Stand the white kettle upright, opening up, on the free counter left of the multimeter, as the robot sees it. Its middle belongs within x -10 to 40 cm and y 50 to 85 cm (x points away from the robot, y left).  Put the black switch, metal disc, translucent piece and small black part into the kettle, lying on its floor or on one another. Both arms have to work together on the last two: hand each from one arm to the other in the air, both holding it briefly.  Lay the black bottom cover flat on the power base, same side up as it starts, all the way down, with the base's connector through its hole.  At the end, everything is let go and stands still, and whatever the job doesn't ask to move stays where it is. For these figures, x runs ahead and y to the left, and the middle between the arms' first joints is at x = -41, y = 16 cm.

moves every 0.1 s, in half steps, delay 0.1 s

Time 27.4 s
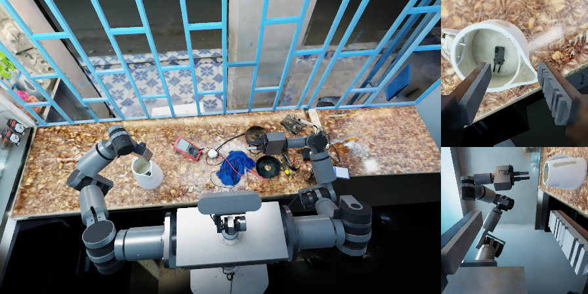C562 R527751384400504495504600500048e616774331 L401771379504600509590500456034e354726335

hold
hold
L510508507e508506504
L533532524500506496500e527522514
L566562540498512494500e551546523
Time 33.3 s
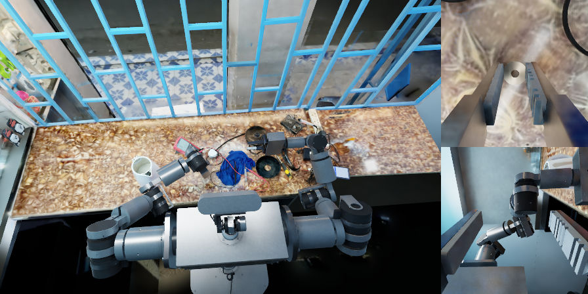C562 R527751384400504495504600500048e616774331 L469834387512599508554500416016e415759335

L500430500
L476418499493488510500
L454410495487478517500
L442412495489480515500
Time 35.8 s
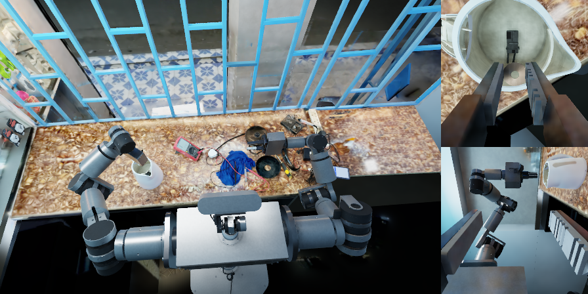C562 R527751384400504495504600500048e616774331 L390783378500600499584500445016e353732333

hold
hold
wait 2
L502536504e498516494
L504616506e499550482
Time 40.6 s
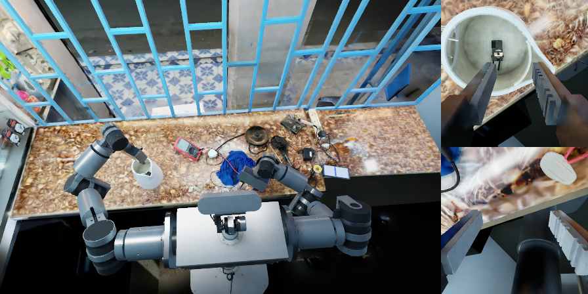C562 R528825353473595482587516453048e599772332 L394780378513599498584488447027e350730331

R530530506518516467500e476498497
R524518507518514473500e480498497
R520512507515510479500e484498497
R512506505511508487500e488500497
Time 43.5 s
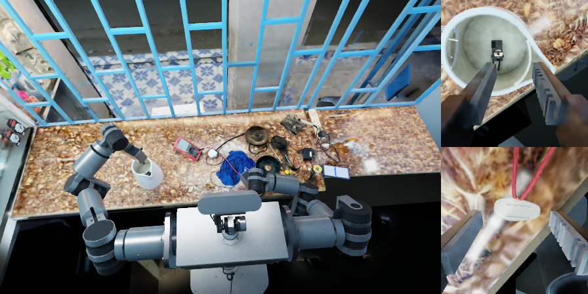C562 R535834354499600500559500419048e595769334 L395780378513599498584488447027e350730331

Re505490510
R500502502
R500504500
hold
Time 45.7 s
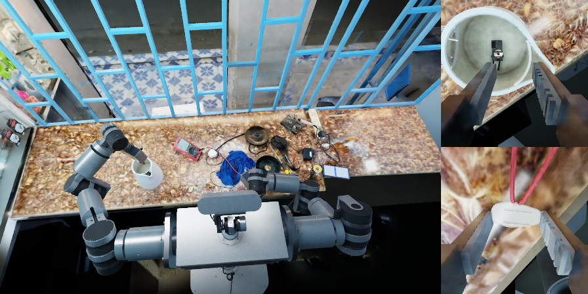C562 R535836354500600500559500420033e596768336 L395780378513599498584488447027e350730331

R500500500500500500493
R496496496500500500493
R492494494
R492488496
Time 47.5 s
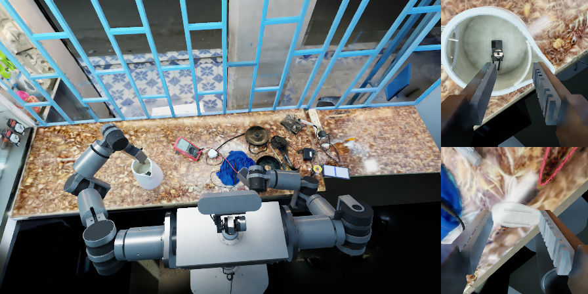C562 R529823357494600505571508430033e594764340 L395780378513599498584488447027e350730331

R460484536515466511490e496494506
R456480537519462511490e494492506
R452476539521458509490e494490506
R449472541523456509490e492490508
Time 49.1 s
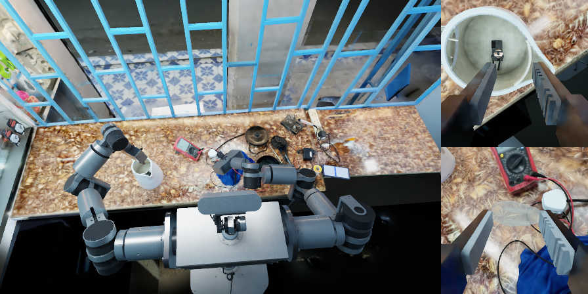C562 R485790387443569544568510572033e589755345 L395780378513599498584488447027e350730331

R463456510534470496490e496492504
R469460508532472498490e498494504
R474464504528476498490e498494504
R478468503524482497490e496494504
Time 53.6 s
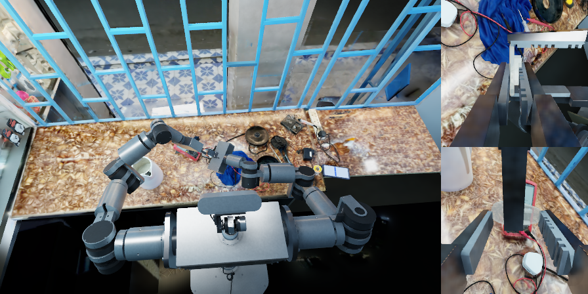C562 R474776389431554548540474588033e588752347 L475776388560580496569446453006e385732348

R500500500500500500512
hold
hold
hold
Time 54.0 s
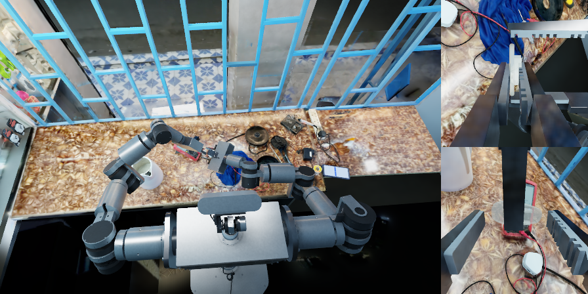C562 R474776389431554548540474588045e588752347 L475776388560580496569446453006e385732348

hold
R512486493 L492490502
R523474485 L486480501
R537460478500500500493 L476466501
R548448471498500500493 L464454502e492500498
R529470484 L478472503e502510498
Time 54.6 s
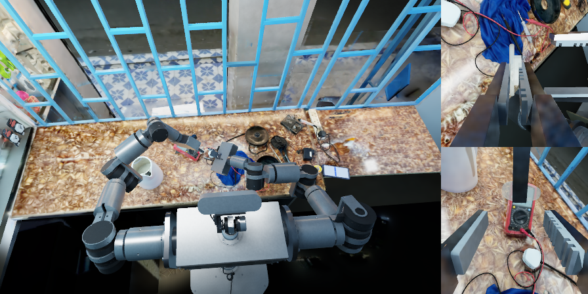C562 R479769384430554547539474588040e591751348 L471771388560580496569445453006e383730348

R506494496 L496494500
hold
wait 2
L466514502504500508494e484502495
L376546501508502529494e445508483
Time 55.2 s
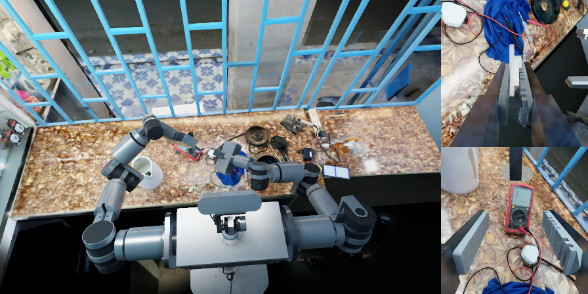C562 R481765383430553547539474588039e593750349 L468769388559580497570446453007e381731346

L276574493511506551494e404512466
L211576475508506565494e383508449
L198552454504504568495e382500437
L245524447500502560494e405492442
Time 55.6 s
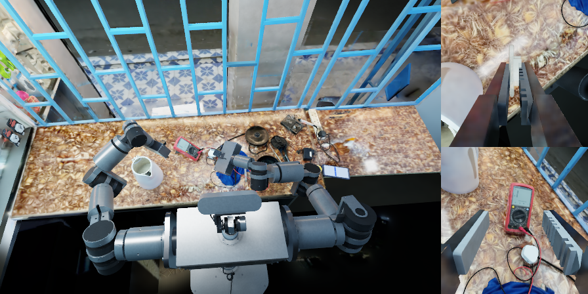C562 R481765383430553547539474588039e593750349 L418782384523597500582480447007e363733339

L338506460498500540494e442492460
L437500482497500514494e479496485
L490500497
hold
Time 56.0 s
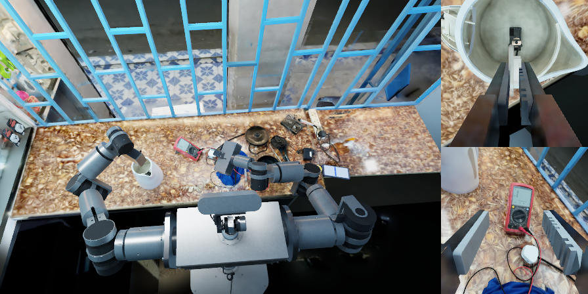C562 R481765383430553547539474588039e593750349 L389784377500600499584500446007e351733331

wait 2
L500534502e498516494
L502612506500498500494e497548482
L500668500e498570470
L497638490500502502494e498556472
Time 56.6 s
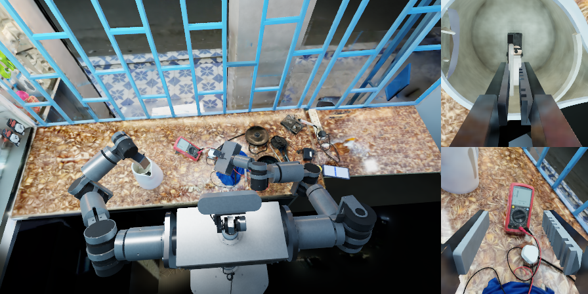C562 R481765383430553547539474588039e593750349 L389800379500600500585499447007e351738330

L498558492e499524486
L500510498
hold
hold
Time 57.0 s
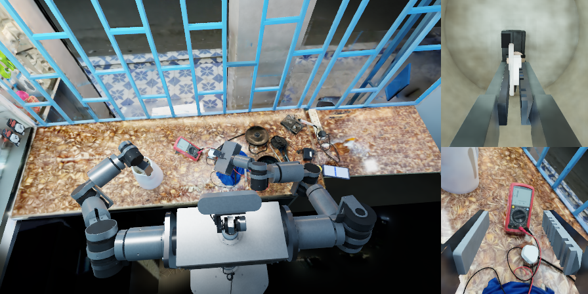C562 R481765383430553547539474588039e593750349 L389813377499600499584500446007e351744326

hold
L500500500500498500516
L500500500500500500516
L500500500500500500505
hold
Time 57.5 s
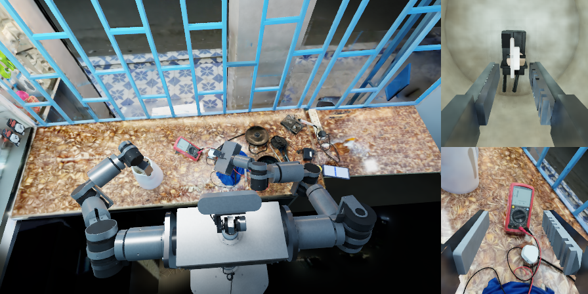C562 R481765383430553547539474588039e593750349 L389813377499600499584500446022e351744326

hold
hold
L500488500
L500476500
L500446502
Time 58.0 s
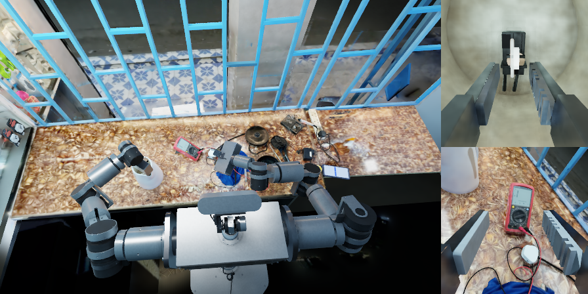C562 R481765383430553547539474588039e593750349 L389811377499600499584500446022e351743327

L500420500e501478512
L498410502e501472514
L500412502
L524410503499498484505
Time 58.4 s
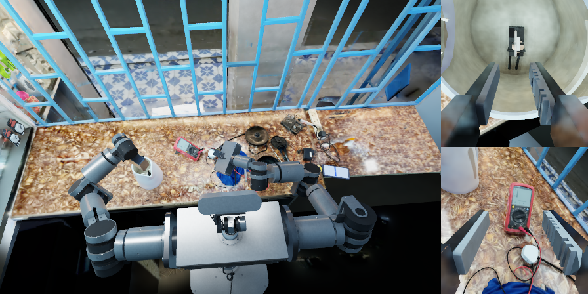C562 R481765383430553547539474588039e593750349 L388794377499600499584500447022e351737329

L546406507498498468505
L528446504499498480500
L506488500e494486500
Le494490498
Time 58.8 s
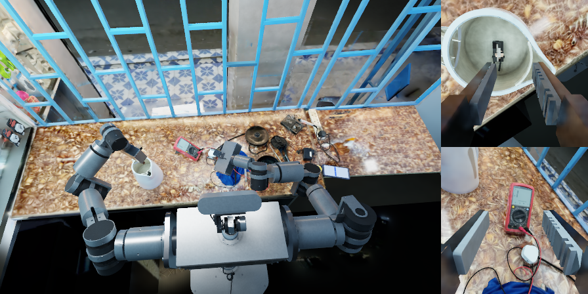C562 R481765383430553547539474588039e593750349 L394780378513599499584488447027e351731331

hold
hold
hold
R507502510498504500500e502502500
R524510535492516502500e506502500
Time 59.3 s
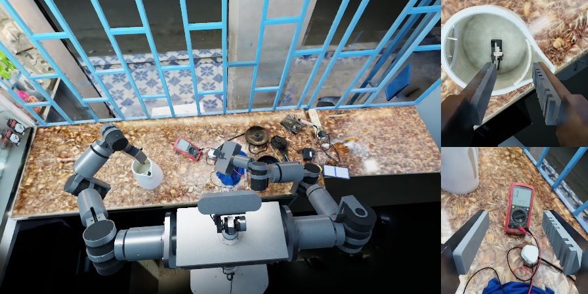C562 R482766383430554547540474588039e593750349 L394780378513599498584488447027e350730331

R548522565484530503500e512504501
R575534589478544503500e518504501
R602544606470558504500e522506499
R629552616465568508500e528508500
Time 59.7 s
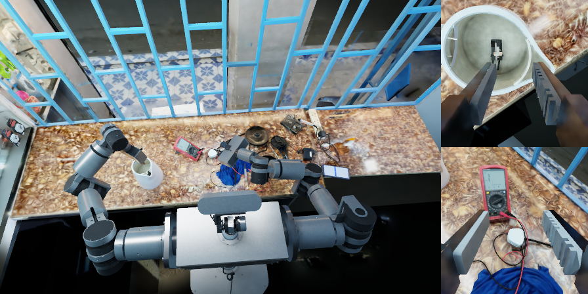C562 R494772399443560556563488577039e596751349 L394780378513599498584488447027e350730331

R656562612463576510500e534508498
R676570601463582512500e534510498
R693576584463588512500e536510496
R705580562463592512500e534508496
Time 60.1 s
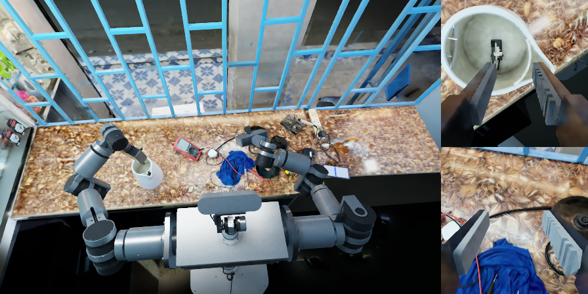C562 R530786423475574562596511526039e603753349 L394780378513599498584488447027e350730331

R706578536465594512500e534508494
R700576508469592512500e536508494
R687572485473588510500e535508492
R670566468474584506500e528506494
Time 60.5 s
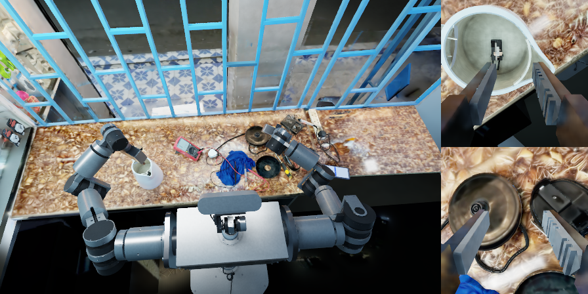C562 R574803429507588547586519452039e610755348 L394780378513599498584488447027e350730331

R647556459478576505500e524504495
R621544453482564503500e524504493
R595534454484552503500e518504495
R566524464488538501500e512504497
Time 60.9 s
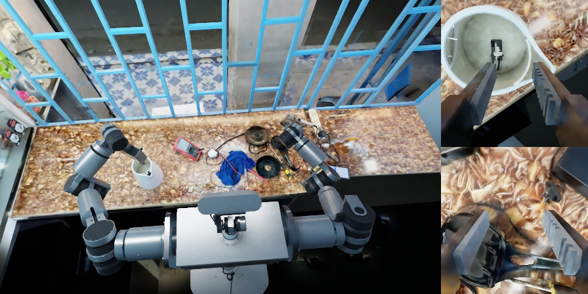C562 R605815420523594523547510412039e616756347 L394780378513599498584488447027e350730331

R535514478494520500500e508502498
R512506493498506500500e504502498
hold
hold
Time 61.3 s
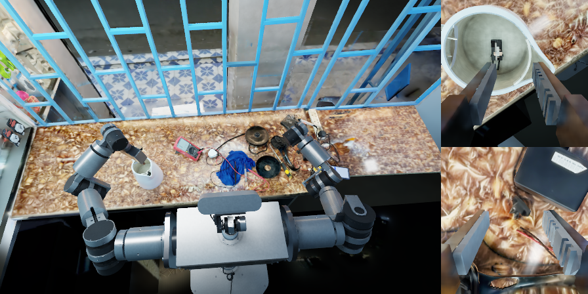C562 R612817416526595516534506406039e617756346 L394780378513599498584488447027e350730331

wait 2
R498530500500504500500e496504498
R502584498500510500500e488512493
R506590496500508500500e487514491
R504542496e494506496
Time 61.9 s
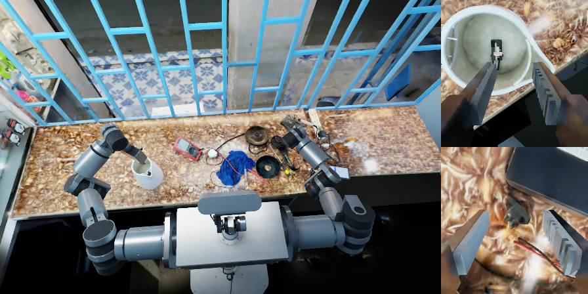C562 R614828416527595514529506404039e616757345 L394780378513599498584488447027e350730331

R500508498
hold
hold
hold
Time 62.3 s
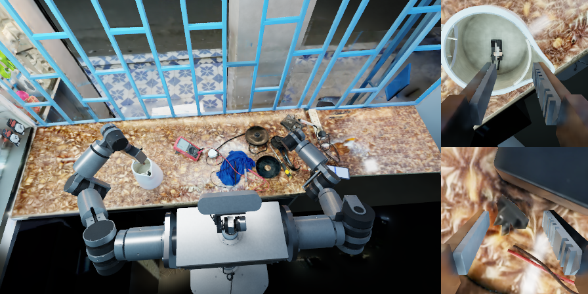C562 R614832415527595514528506404039e615758345 L394780378513599498584488447027e350730331

R500500502
R498502502
R496502502
R496502504
R496502504
R496502502500498500500
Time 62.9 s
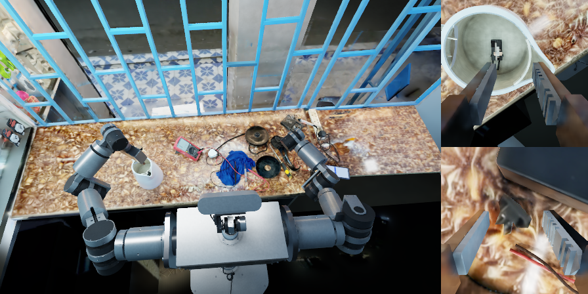C562 R613832416527595514528506404039e615758345 L394780378513599498584488447027e350730331

hold
R500504500
R500506500
hold
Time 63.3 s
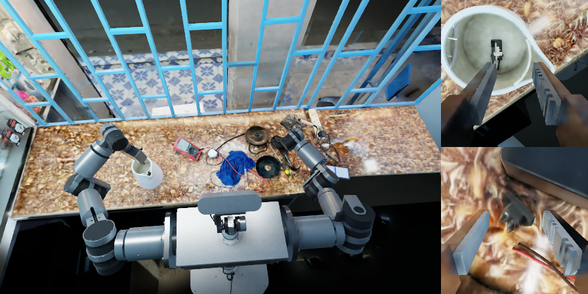C562 R613833416527595514529506404039e614758345 L394780378513599498584488447027e350730331

hold
R502502500
R500504500
R500504500
R500504500
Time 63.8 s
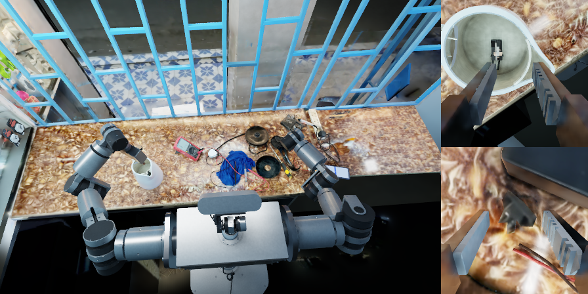C562 R613833416527595514529506404039e614758345 L394780378513599498584488447027e350730331

hold
R500504500
R502504500
R502504500
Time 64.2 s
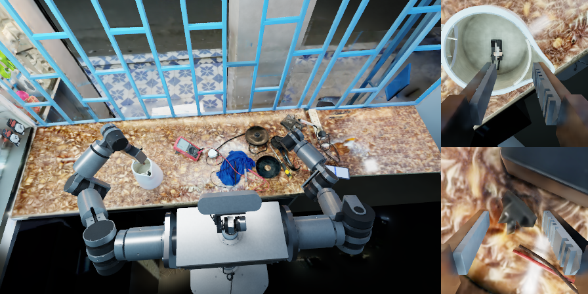C562 R613834416527595514529506404039e614758345 L394780378513599498584488447027e350730331

R500504500
R500504500
R500504500
R500500500
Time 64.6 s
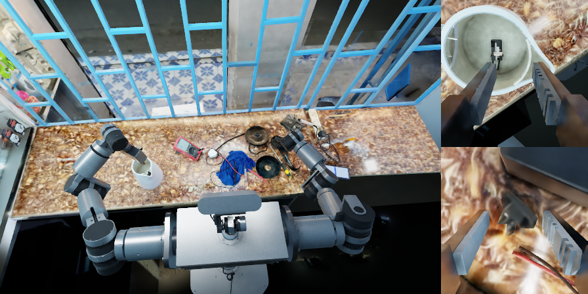C562 R613834417527595514529506405039e613758345 L394780378513599498584488447027e350730331

hold
hold
hold
R500502500500500500493
R500502500500500500493
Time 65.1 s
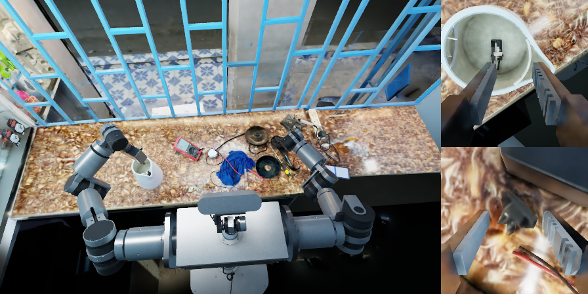C562 R613834416527595514529506405037e613758345 L394780378513599498584488447027e350730331

R502502498500500500485
R500500500500500500485
R500502500500500500485
R498500500500500500493
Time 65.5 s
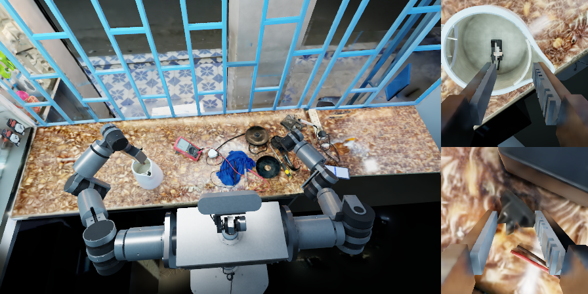C562 R613834416527595514530506405027e613758345 L394780378513599498584488447027e350730331

R500500500500500500493
R500488500500500500493
R500476500
R502452500
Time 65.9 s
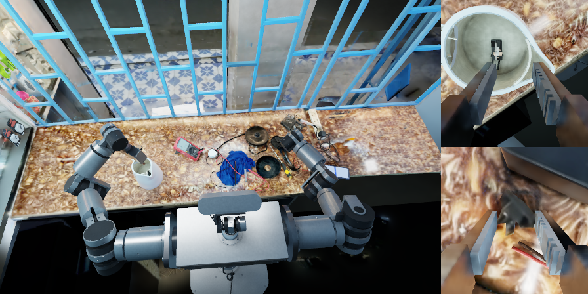C562 R612833416527595514530506405027e614758345 L394780378513599498584488447027e350730331

R502430500
R480418497508486498490
R458410493514472495490
R476450493508484496490
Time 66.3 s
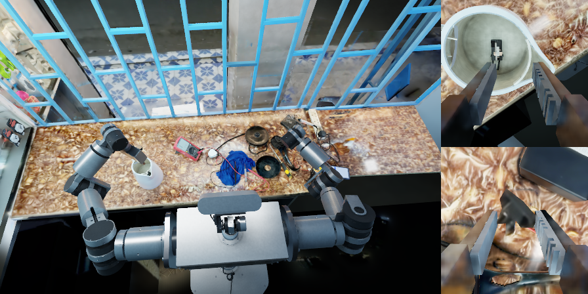C562 R608817416526594520538510408027e619756346 L394780378513599498584488447027e350730331

R498492498
hold
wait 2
R496498506502496498490e498500500
R483494519508488498490e496500500
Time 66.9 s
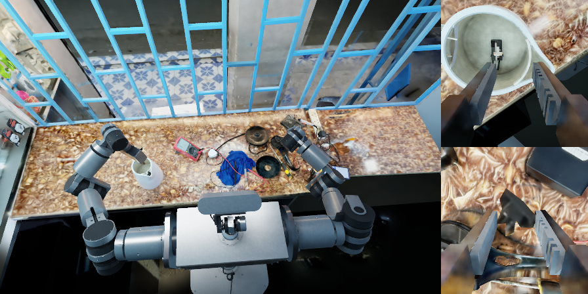C562 R606813416526594524542511410027e620757345 L394780378513599498584488447027e350730331

R466490538514478499490e494500502
R445482555518466495490e488498503
R424474564524456493490e484498505
R400466568529446492490e484500503
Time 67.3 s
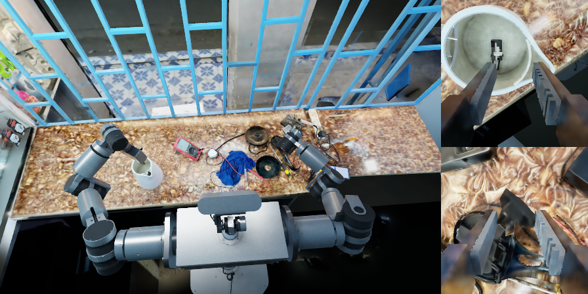C562 R598810425522589539559520422027e619757345 L394780378513599498584488447027e350730331

R378458567533438490490e482498505
R354448557537432490490e482500503
R335442540539426486490e480500503
R319440519539422484490e478498503
